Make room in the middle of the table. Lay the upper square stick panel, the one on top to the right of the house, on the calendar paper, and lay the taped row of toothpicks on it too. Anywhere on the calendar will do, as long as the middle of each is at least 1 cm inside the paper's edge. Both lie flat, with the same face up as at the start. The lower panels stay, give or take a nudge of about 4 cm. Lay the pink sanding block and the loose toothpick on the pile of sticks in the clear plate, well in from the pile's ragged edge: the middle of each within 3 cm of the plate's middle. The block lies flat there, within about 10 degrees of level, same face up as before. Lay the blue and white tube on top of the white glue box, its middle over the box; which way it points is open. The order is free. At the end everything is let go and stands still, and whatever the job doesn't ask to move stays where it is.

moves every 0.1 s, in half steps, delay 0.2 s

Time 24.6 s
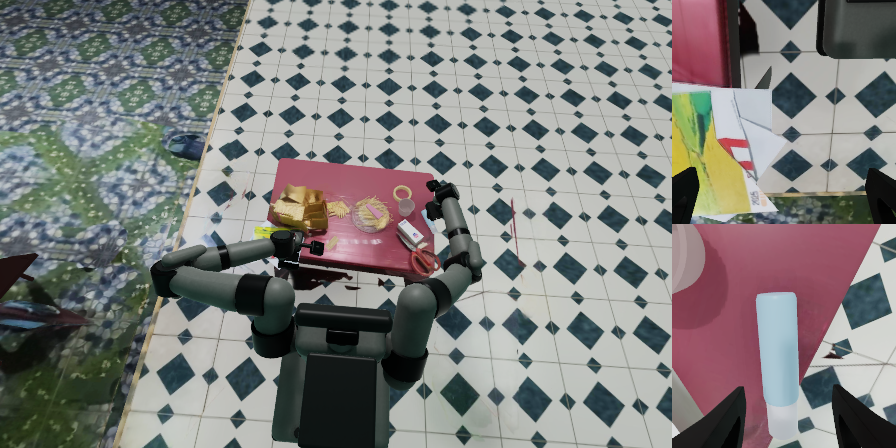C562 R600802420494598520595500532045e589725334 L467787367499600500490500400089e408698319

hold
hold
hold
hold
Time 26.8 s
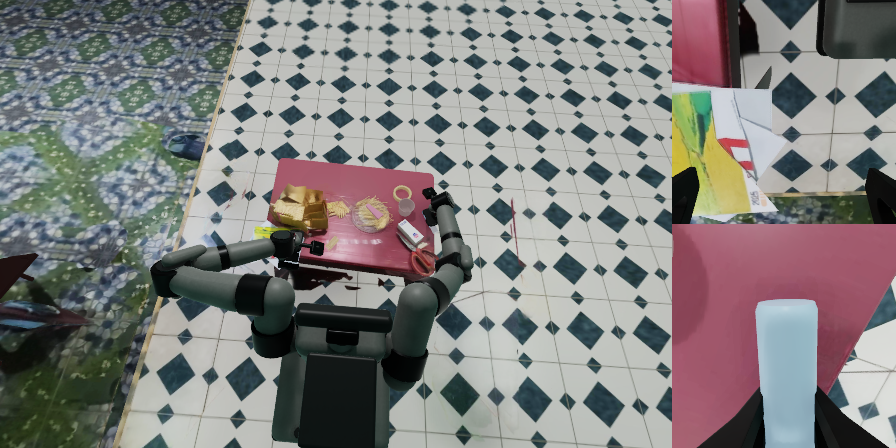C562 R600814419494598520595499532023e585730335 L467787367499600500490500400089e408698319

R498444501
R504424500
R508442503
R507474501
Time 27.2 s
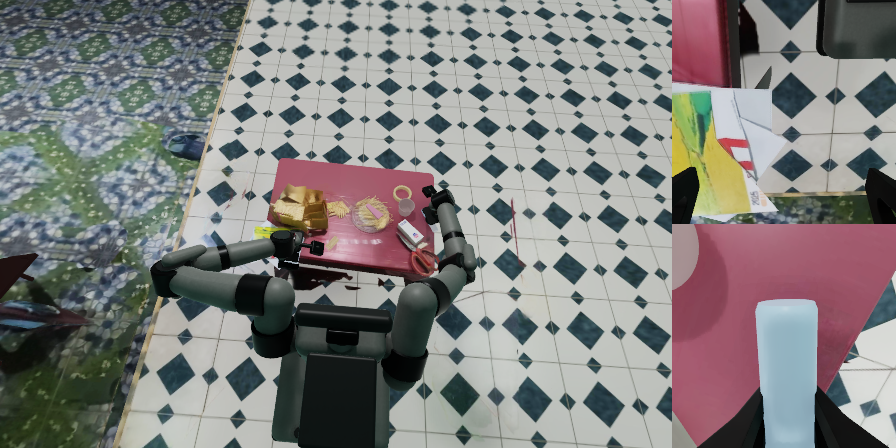C562 R599809419493598519595500532023e587729334 L467787367499600500490500400089e408698319

R498502494
R496510491
R497506493
R496504495
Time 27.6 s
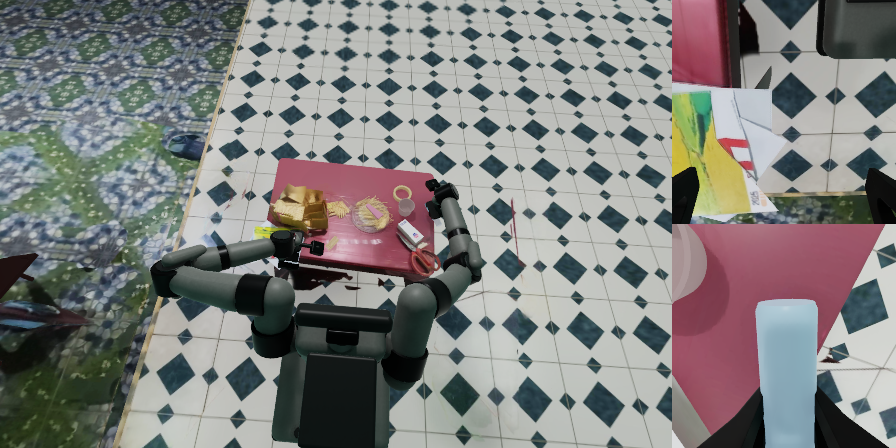C562 R601802421494598521595498532023e589725334 L467787367499600500490500400089e408698319

R498504496
hold
hold
R489498494500484500500
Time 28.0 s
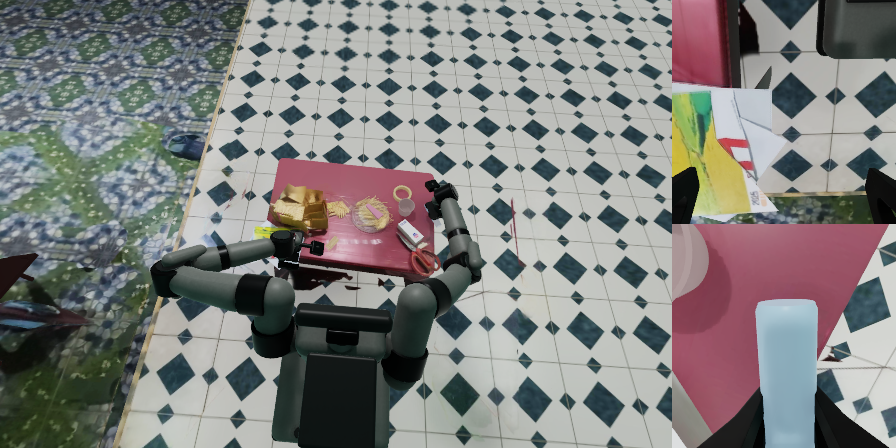C562 R600803420494598520595499532023e590725333 L467787367499600500490500400089e408698319

R480498489500468500500
R480494487503462501500
R488492487502462499500
R491490489501462497500
R487490490501462497500
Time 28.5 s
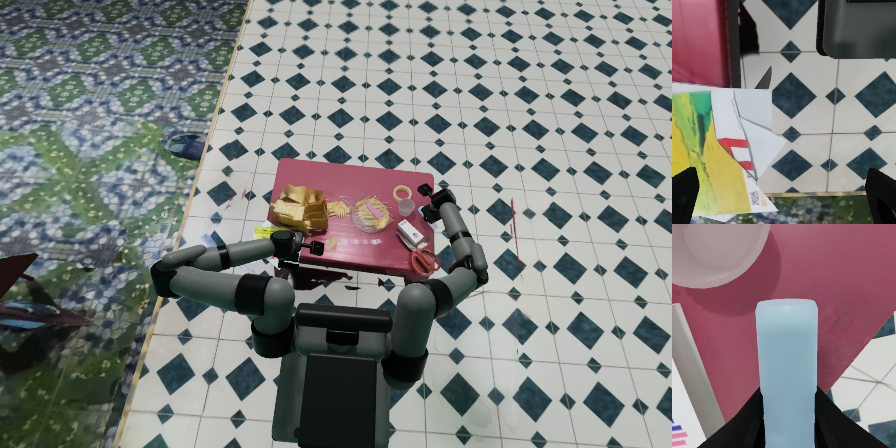C562 R595804417488598517586501551023e593724330 L467787367499600500490500400089e408698319

R482486492504462498500
R484488492504462498500
R487490490501462497500
R487490490501462497500
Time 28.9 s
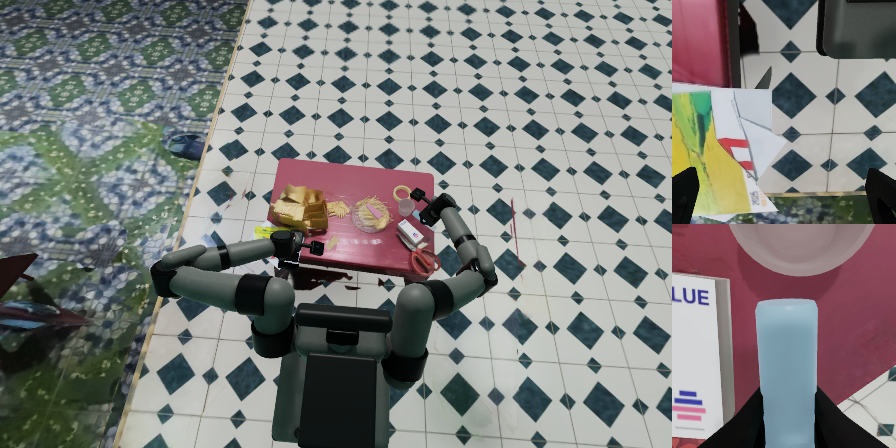C562 R590803414484598514569501572023e596721327 L467787367499600500490500400089e408698319

R484488492504462498500
R484488492504462498500
R485490489501460497500
R483492490501460497500
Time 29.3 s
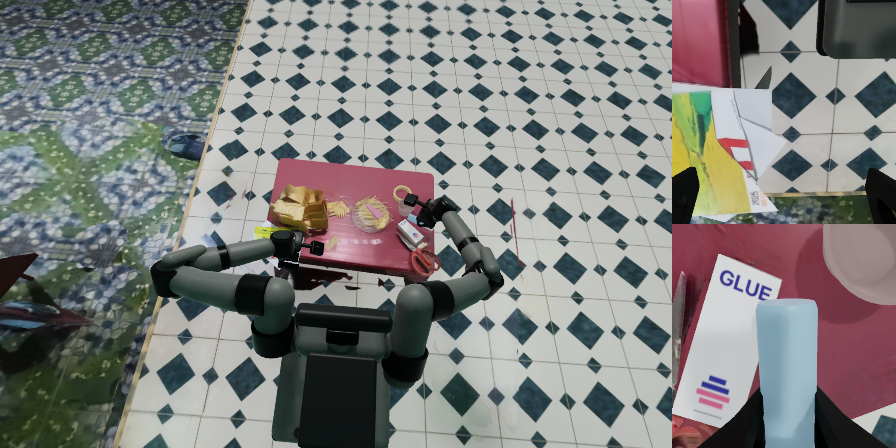C562 R586803411481598510548501588023e599718324 L467787367499600500490500400089e408698319

R482490492502462499500
R481490490502462499500
R485494491501462497500
R485494491501460497500
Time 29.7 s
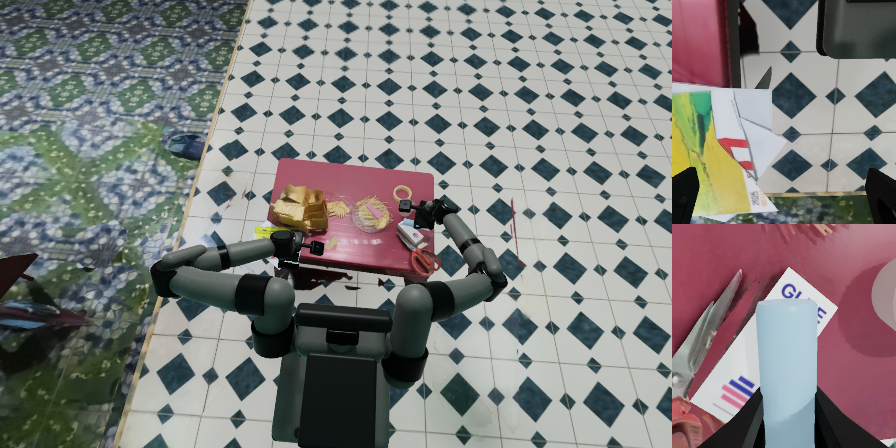C562 R582802408479598504522501597023e600717323 L467787367499600500490500400089e408698319

R489502494502470499500
R494510496502482499500
R497516497501490497500
R494514496501492497500
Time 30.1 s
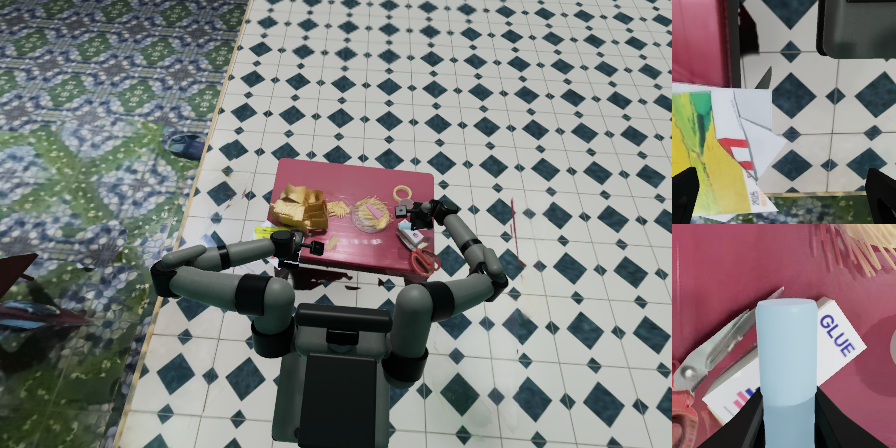C562 R578802406478598500499500600023e600716323 L467787367499600500490500400089e408698319

R493510499500494500500
R496510502
R500510504
R500512504
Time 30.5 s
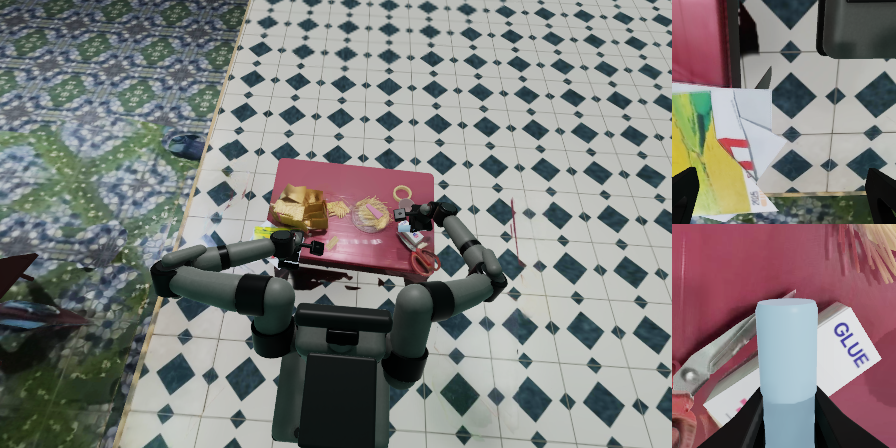C562 R578804405479598499495500600023e600717323 L467787367499600500490500400089e408698319

R500512504
R500506506
R500500506
R500498506
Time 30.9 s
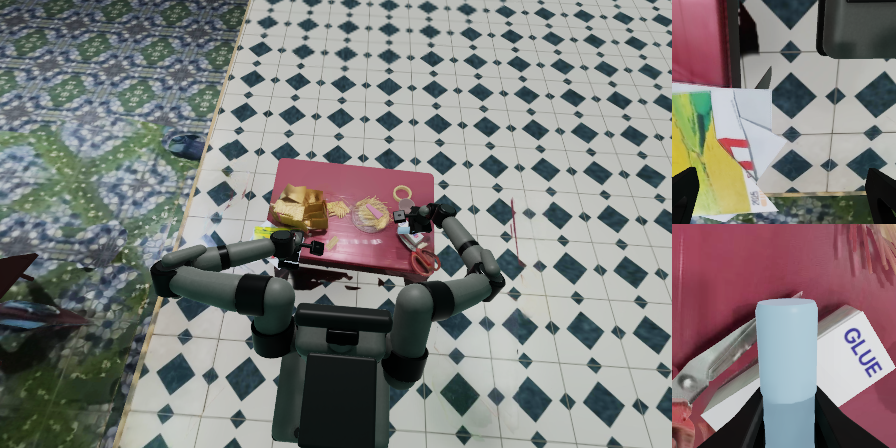C562 R578807404479598498495501600023e599718323 L467787367499600500490500400089e408698319

R500498506
R500498506
R500498506
R500498506
R500498504
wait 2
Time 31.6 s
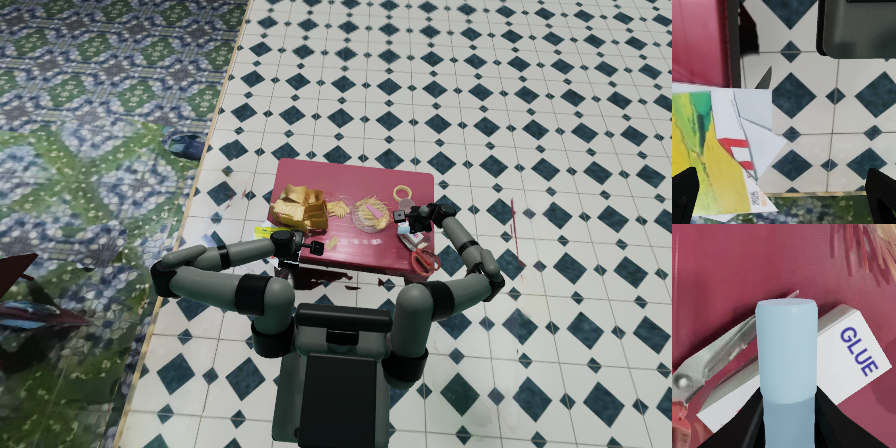C562 R578807405479598498495500600023e599719323 L467787367499600500490500400089e408698319

R501500502502500499518
R500500500500500500518
R499500498500500500512
hold
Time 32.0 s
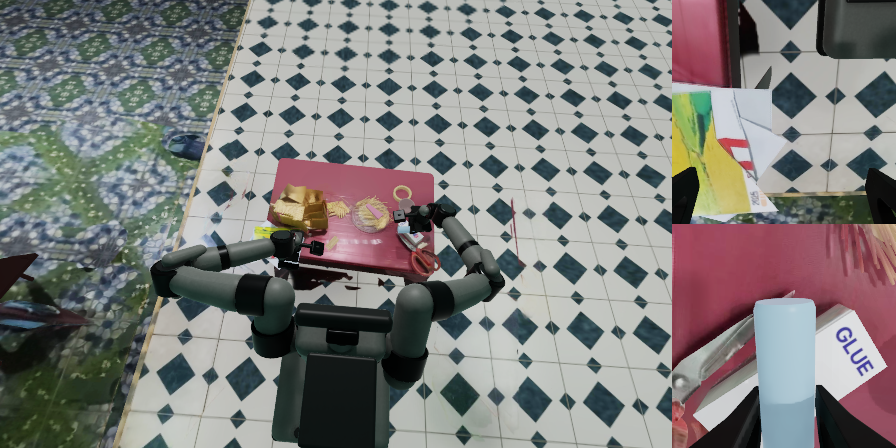C562 R578807405479598499495500600033e599719323 L467787367499600500490500400089e408698319

hold
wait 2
R500490500
R500476500
R503452501
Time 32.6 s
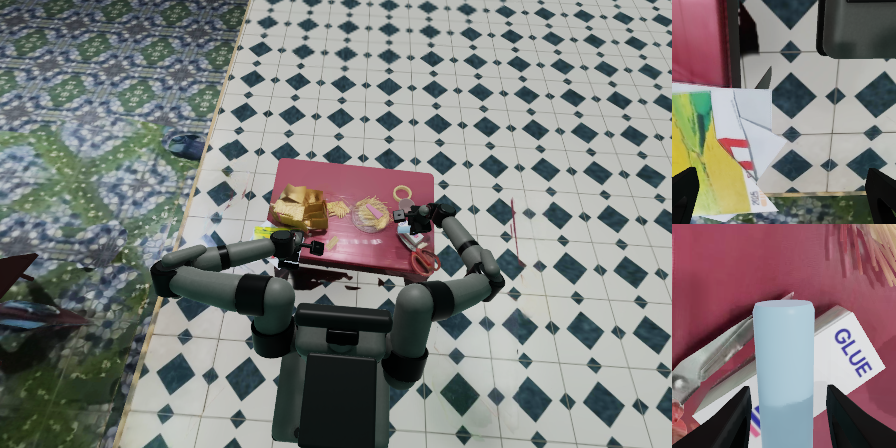C562 R577806405479598499494499600040e599718323 L467787367499600500490500400089e408698319

R504432500
R506416493
R505414481
R506430472
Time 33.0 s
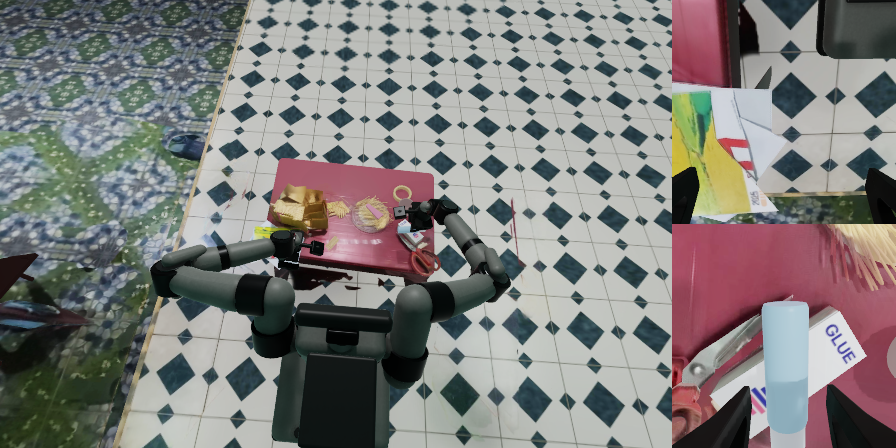C562 R576798405478598500494499600040e601714321 L467787367499600500490500400089e408698319

R510442470
R506468478
R507488491
R503500497
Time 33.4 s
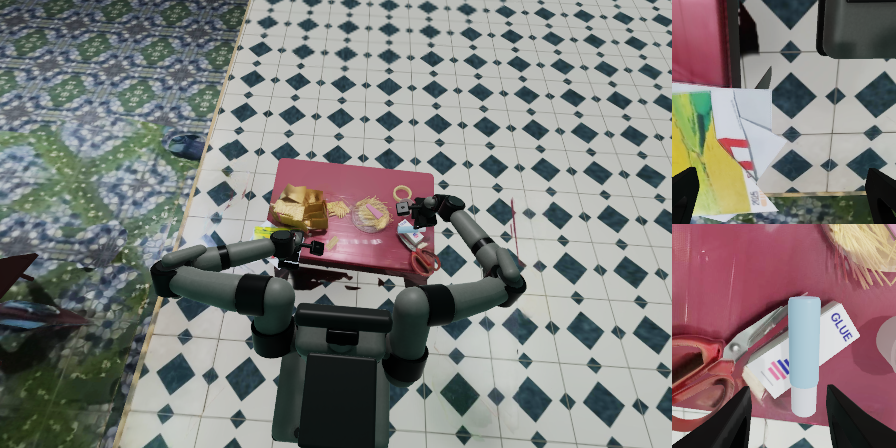C562 R576785401479598500494498600040e604705316 L467787367499600500490500400089e408698319

hold
hold
L523506519502508504500
L545512538505516507500
L544510530504514505500
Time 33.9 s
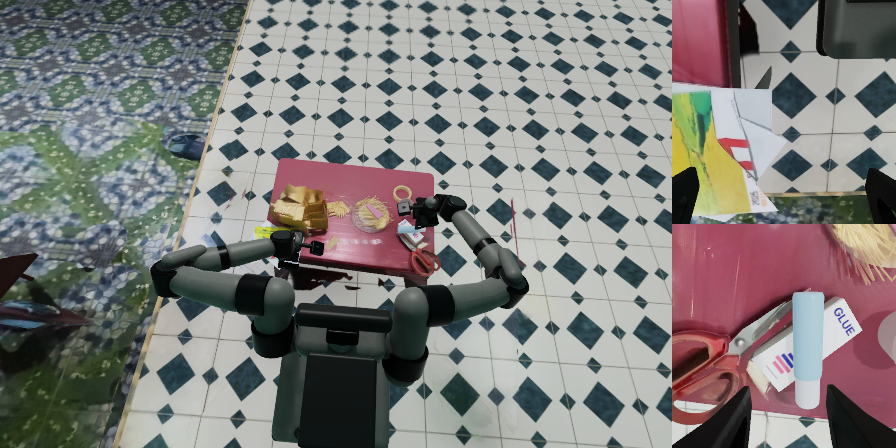C562 R577784400479598500494499600040e605704315 L467787367499600500490500401089e409699320

L547508526504516505495
L547514537504518509495e545510553
L562514546506522509500e556512564
L568508546505522507500
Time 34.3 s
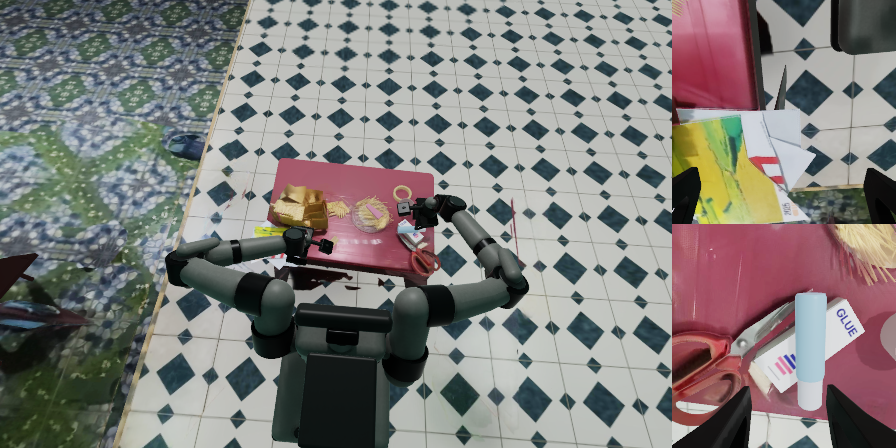C562 R577784400479598500494499600040e605704315 L475790374494600503480502402086e414703328

L564510547506522509500
L563516544506522509500
L566516540506524509493
L565514543506522509493
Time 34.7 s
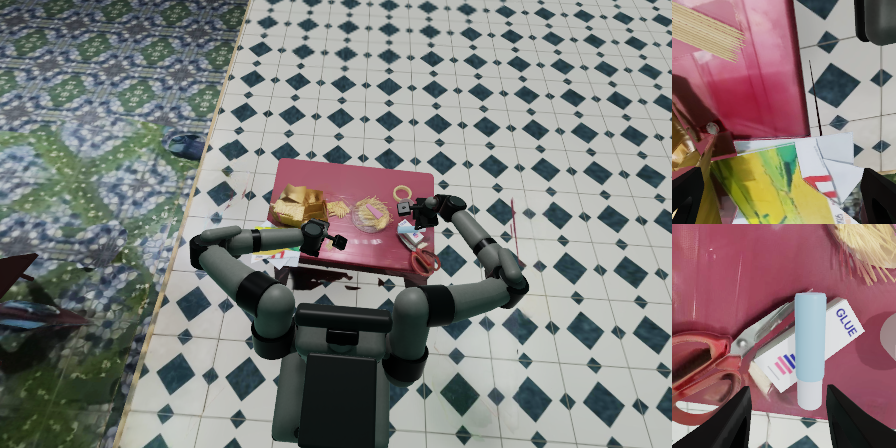C562 R577784400479598500494499600040e605704315 L486792383489599508467504406084e425706339

L563514544504522509500
L562514546506524510500
L560514547506526510500
L554514543505524511500
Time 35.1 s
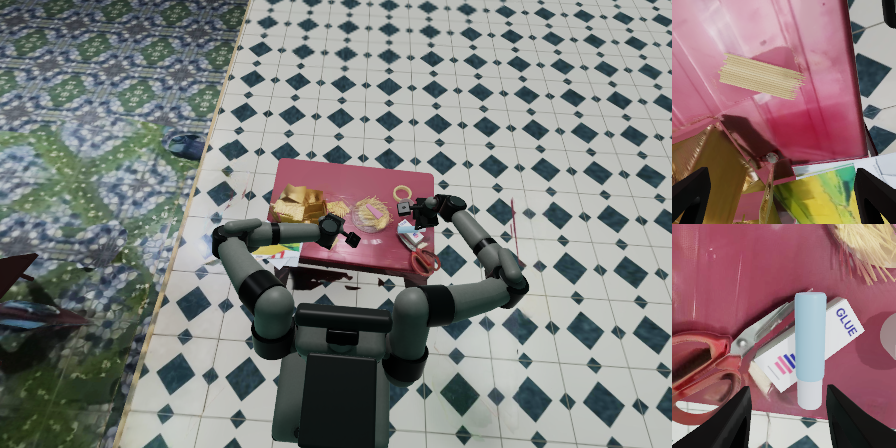C562 R577784400479598500494499600040e605704315 L497795393485598514453505412077e436709347

L548514550506524510494
L548516554506526510494
L538514545506520509500
L531514550506518509500
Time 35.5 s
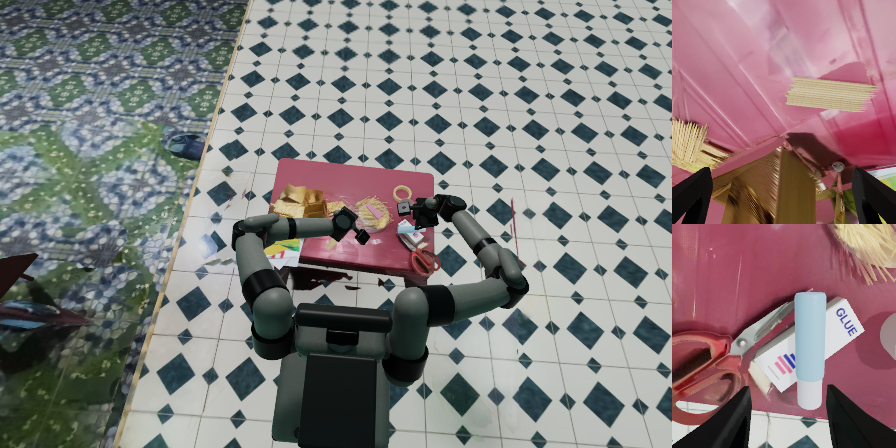C562 R577784400479598500494499600040e605704315 L507799403481596521439505421073e447712351

L524518559504518509500
L521518567505518507500
L514516568505520507500
L508516562504518505500
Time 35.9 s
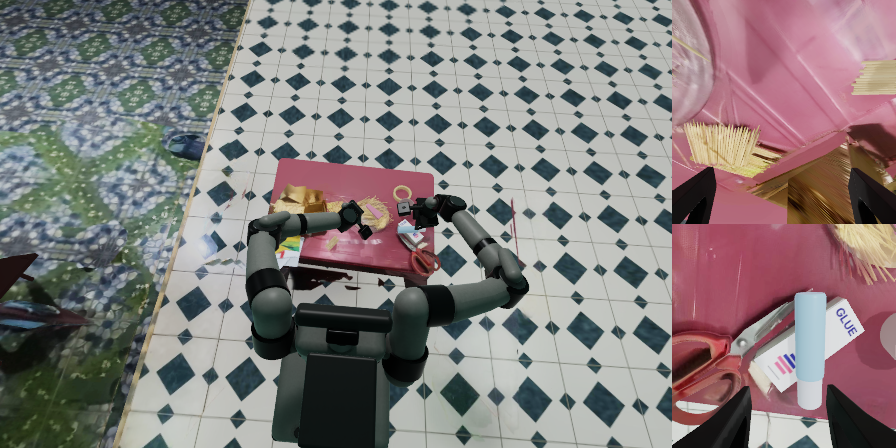C562 R577784400479598500494499600040e605704315 L511802414477593527429503430071e456714354

L502514553504514505500
L504512542503512503500
L507508523503510501500
L508512514502506499500
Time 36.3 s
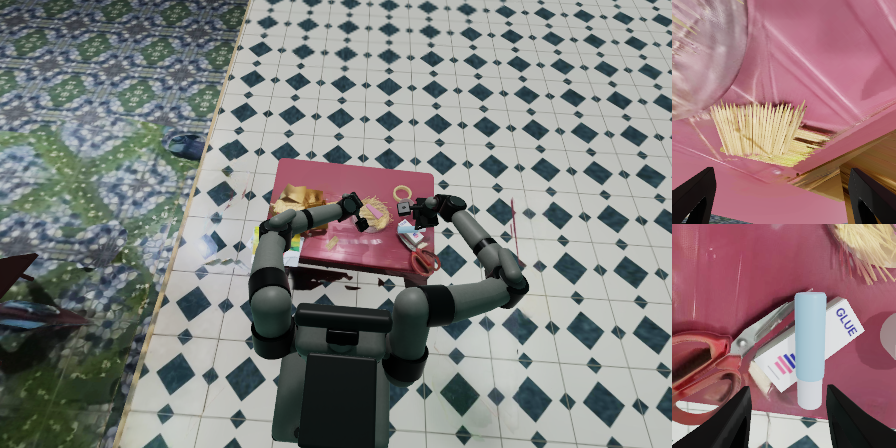C562 R577784400479598500494499600040e605704315 L510805426475592532421500438071e463717355

L506516515502504499500
L505520513502504499500
L508516510
L509512507502504499500
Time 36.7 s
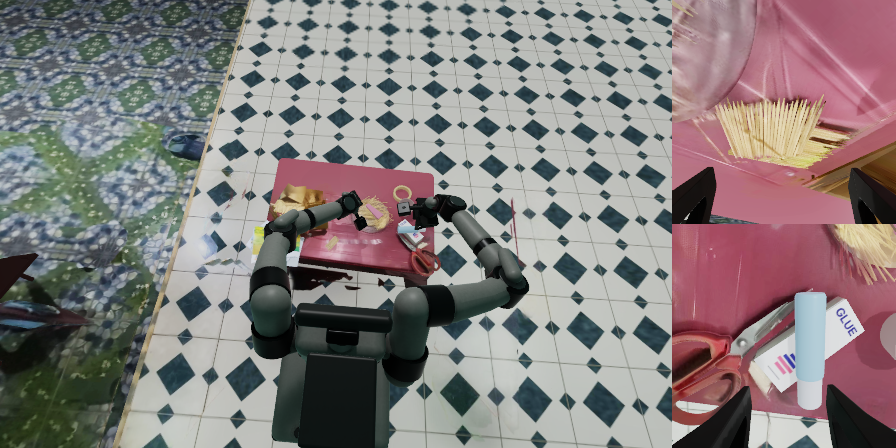C562 R577784400479598500494499600040e605704315 L509807430476591534419500441071e466718355

L509508507
L507510506
L505510507
L505510507500504500500
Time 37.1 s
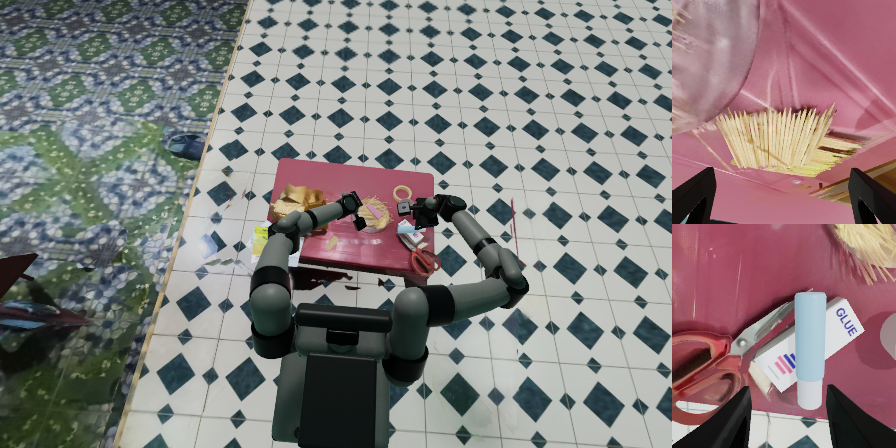C562 R577784400479598500494499600040e605704315 L510810431476590535418500443071e468720355

L507506506
L510502503
L509500501
L507500501
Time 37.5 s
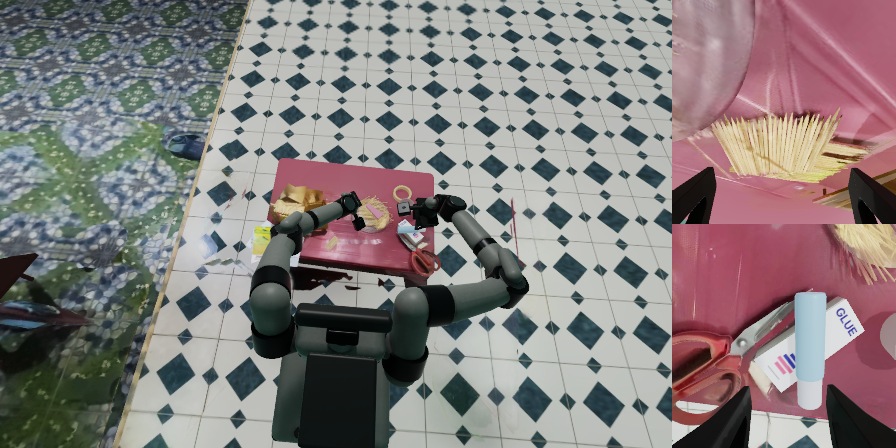C562 R577784400479598500494499600040e605704315 L509811432475590535417499444071e470721355

L507500501
L507500501
L504500500
hold
hold
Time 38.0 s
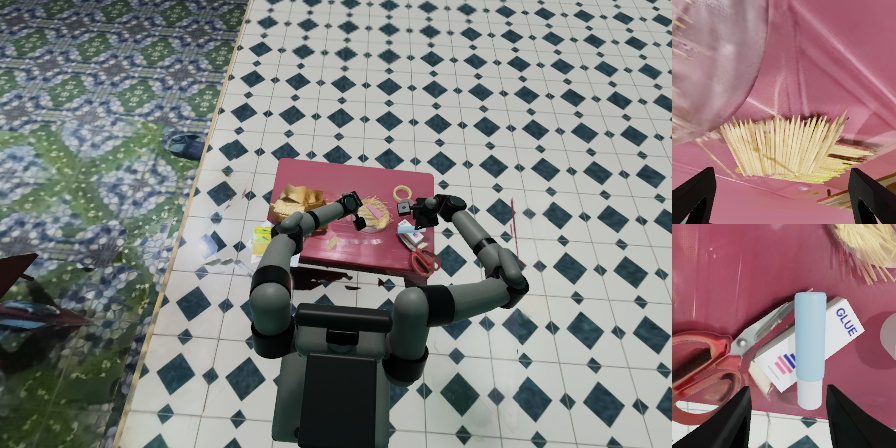C562 R577784400479598500494499600040e605704315 L510811432476590535417500444071e470721355

hold
L500504500500502500500
L503508501500506500500
L504512498500508500500
L504512498
L504510498
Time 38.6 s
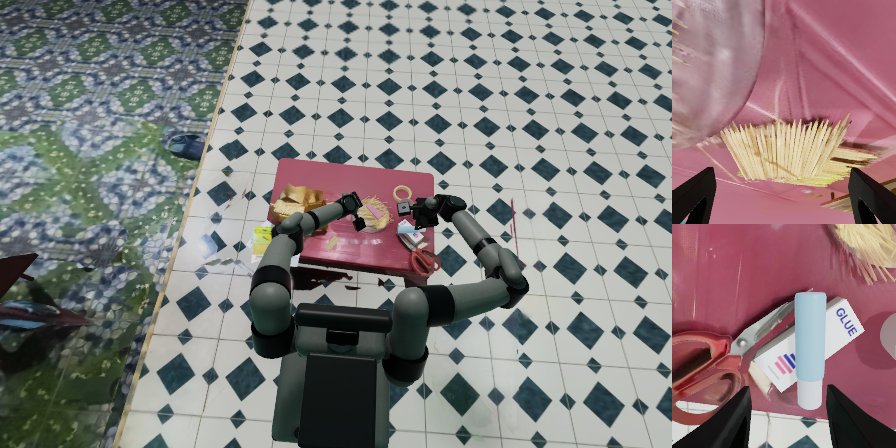C562 R577784400479598500494499600040e605704315 L510812432477590536416500446071e470721354

L502510499
L504508498
L504508498
L502506499
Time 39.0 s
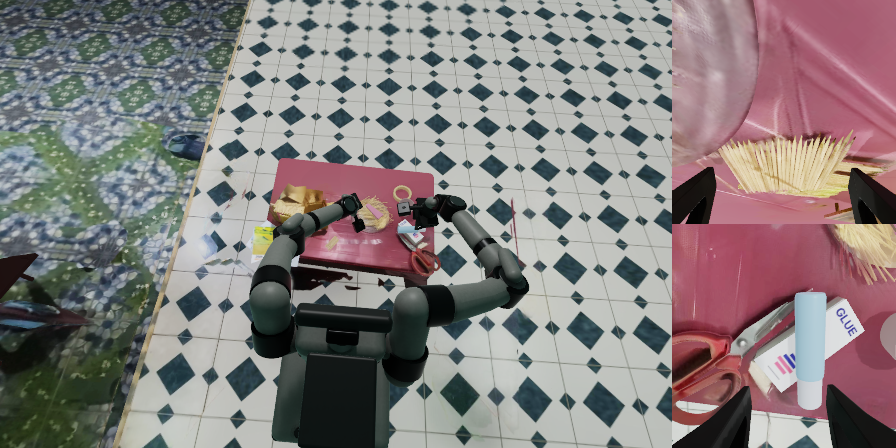C562 R577784400479598500494499600040e605704315 L510814432478590537415500447071e471723354

L502506499
L502506499
L502508499
L501508497
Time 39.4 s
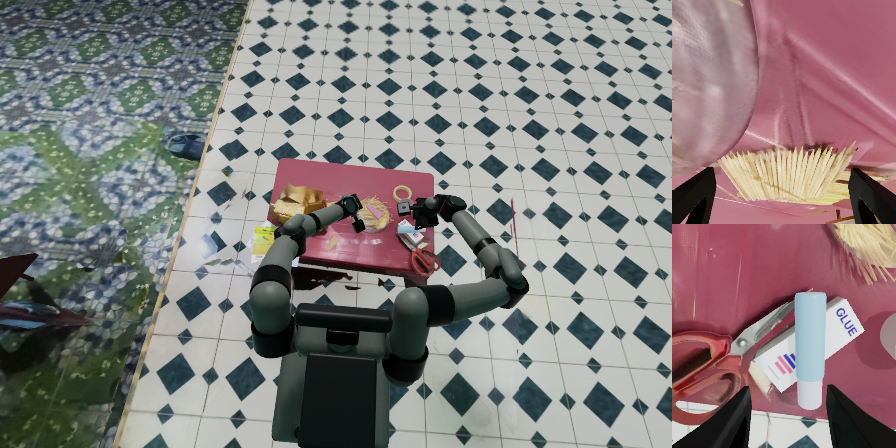C562 R577784400479598500494499600040e605704315 L511815432478590537415500447071e472723354

L501510497
L500500500
hold
hold
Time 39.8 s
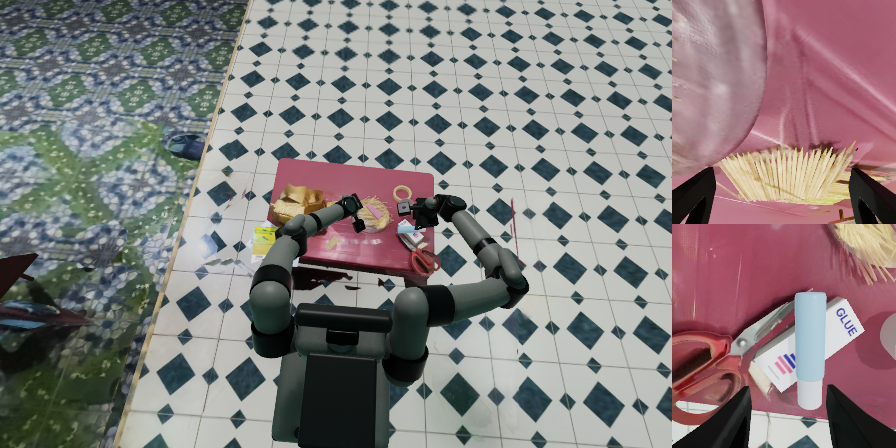C562 R577784400479598500494499600040e605704315 L511815433477590537415500448071e473723354

hold
L504504498
L502506499
L499506498500500500479
L497506499500500500479
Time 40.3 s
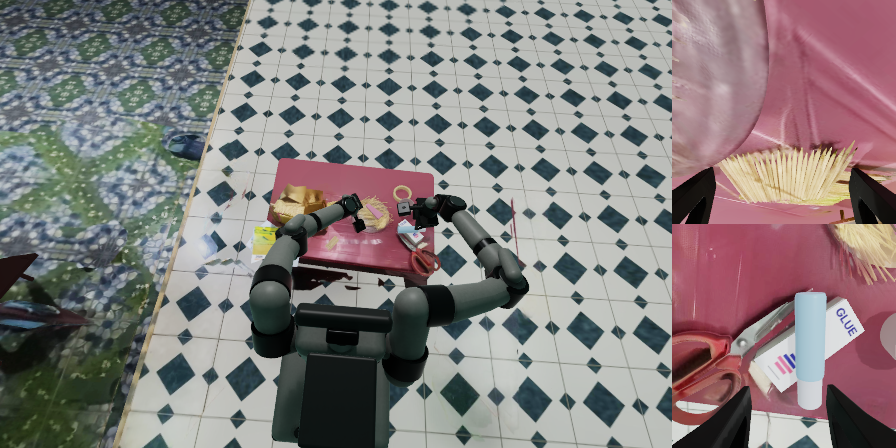C562 R577784400479598500494499600040e605704315 L511815433478590537415500448071e473723354

L499506498500500500489
L498506496500500500495
L497506497501500502495
L498506496500500500495
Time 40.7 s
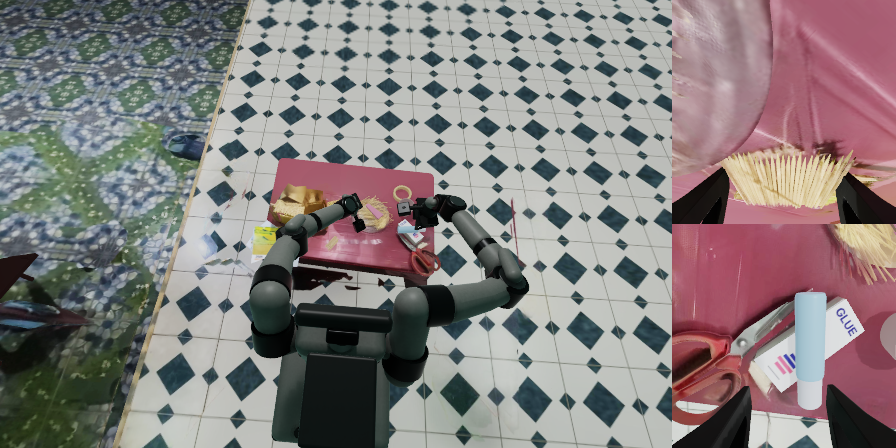C562 R577784400479598500494499600040e605704315 L511815433478590537415500448057e473723354

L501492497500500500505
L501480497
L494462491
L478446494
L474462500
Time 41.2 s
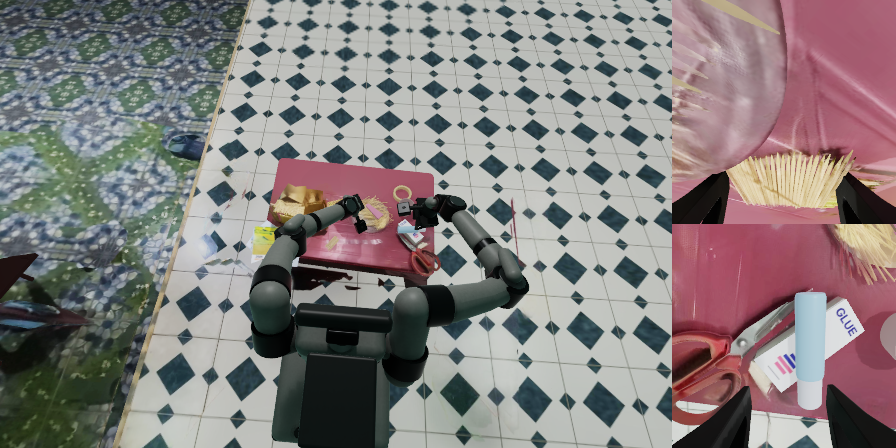C562 R577784400479598500494499600040e605704315 L513814432480591537414502449057e471723354

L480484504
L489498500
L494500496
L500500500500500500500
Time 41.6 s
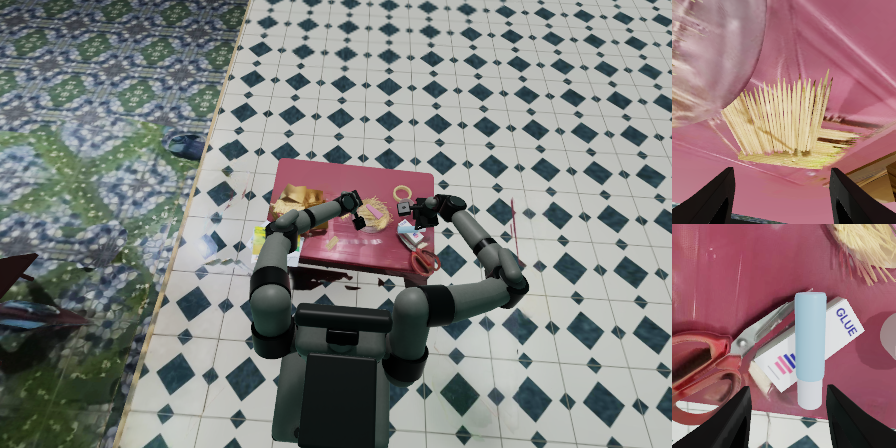C562 R577784400479598500494499600040e605704315 L511808432480590538414502449050e466719355

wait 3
L502504504499496503520
L502508506497492503520
L504510505495490504512
L510504504497492503500
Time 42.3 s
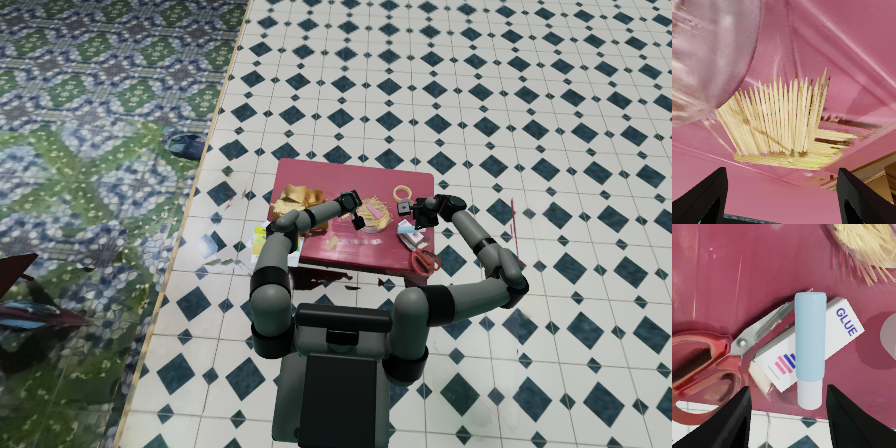C562 R577784400479598500494499600040e605704315 L510809432478590537415501447063e468719355

L507506501499494503500
L504508500499496503500
L501510502497496503500
L499504503
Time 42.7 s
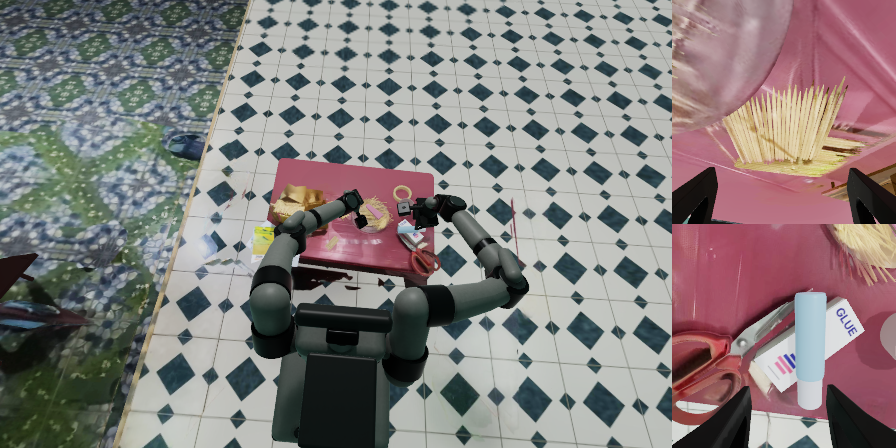C562 R577784400479598500494499600040e605704315 L511810433475590534418499443069e472720355

hold
hold
hold
hold
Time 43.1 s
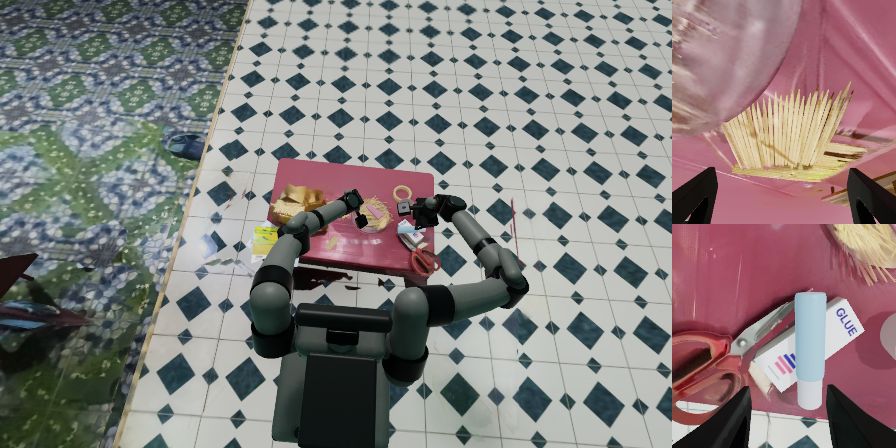C562 R577784400479598500494499600040e605704315 L511811434474591533419498442069e475721354

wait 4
L502504499502502499500
L502508499503506497500
L502512499503508497500
L502508499503506497500
L496510500
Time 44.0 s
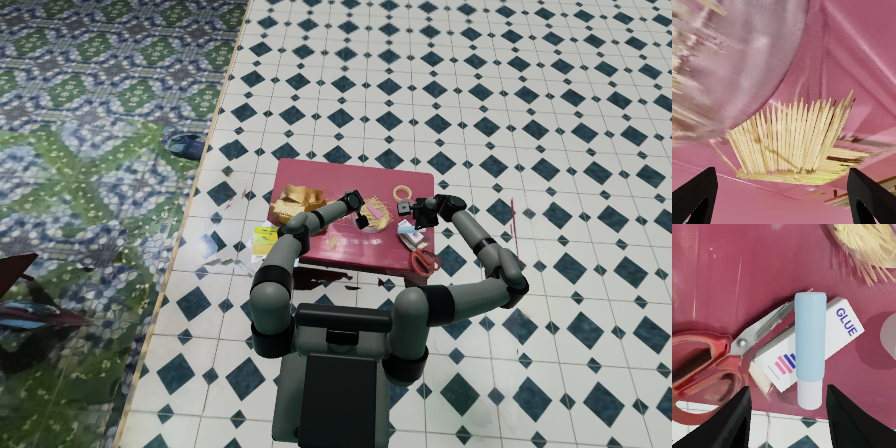C562 R577784400479598500494499600040e605704315 L512812433475591534418499443069e474722354

L498512501
L500514500
L496512502
L504508500
